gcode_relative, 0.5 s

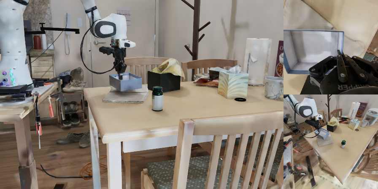R 500 182 83, 1 2 -100, -44 90 1, 3. Camera 542 -1342 382, 5 97 -25, 100 -5 0

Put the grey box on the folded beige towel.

G91 G1 X0.8 Y2.8 Z-16.0 A-0.2 B-0.2 C0.1 S0.0
